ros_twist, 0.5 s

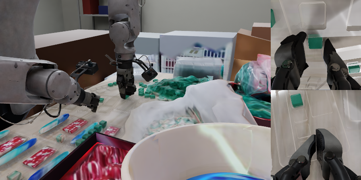R 276 55 31, 12 82 -57, 99 -14 0, 0. L 332 202 18, 0 0 -100, -17 -99 0, 23. Camera 627 -610 352, -28 90 -34, 96 30 -1

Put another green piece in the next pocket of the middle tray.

right_twist: {linear: {x: 0.000, y: 0.000, z: 0.000}, angular: {x: 0.00, y: 0.00, z: 0.00}}
right_gripper: {position: 0.000}
left_twist: {linear: {x: -0.001, y: 0.001, z: -0.001}, angular: {x: 0.00, y: 0.00, z: 0.00}}
left_gripper: {position: 0.000}
